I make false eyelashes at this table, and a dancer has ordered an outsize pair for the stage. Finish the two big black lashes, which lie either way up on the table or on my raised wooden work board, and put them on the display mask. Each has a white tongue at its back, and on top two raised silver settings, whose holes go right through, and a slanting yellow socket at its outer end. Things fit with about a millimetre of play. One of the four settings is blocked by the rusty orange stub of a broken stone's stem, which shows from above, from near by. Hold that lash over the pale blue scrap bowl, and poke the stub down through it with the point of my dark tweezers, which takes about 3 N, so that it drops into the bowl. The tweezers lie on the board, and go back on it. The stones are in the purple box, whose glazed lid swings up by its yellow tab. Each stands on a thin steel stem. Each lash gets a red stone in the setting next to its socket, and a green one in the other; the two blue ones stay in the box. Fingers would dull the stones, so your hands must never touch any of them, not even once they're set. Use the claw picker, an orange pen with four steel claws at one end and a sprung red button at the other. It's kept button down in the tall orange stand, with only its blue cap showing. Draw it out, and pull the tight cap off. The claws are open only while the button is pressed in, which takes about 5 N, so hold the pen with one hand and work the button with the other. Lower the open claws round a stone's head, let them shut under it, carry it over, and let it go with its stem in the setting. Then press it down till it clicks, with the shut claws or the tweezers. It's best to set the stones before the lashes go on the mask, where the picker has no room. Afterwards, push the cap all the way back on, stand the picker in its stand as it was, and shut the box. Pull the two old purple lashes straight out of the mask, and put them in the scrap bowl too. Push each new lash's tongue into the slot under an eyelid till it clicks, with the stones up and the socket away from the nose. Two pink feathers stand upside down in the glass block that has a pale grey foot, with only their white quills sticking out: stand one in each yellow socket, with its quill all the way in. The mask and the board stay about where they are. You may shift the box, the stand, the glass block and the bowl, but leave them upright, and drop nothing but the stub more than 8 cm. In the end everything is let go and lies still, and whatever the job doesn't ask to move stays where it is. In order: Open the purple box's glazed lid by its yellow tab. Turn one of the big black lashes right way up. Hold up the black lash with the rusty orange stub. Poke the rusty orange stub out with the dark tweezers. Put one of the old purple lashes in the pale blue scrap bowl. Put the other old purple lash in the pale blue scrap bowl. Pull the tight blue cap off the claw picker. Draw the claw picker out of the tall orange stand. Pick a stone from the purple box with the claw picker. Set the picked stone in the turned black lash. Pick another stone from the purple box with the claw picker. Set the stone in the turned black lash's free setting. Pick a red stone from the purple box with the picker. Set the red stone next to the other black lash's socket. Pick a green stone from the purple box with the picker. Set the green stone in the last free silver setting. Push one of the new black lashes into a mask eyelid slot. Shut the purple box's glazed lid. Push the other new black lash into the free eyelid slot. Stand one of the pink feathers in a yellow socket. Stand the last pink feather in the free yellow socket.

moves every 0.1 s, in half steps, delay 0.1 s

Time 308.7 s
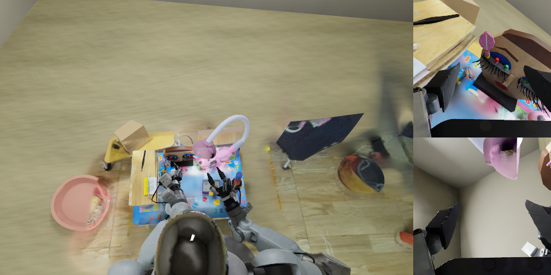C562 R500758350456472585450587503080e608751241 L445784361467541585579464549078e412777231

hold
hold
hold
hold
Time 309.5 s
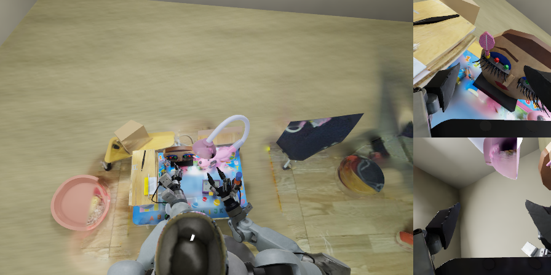C562 R500758350456472585450587503080e608751241 L445784361467541585579464549078e412777231

done
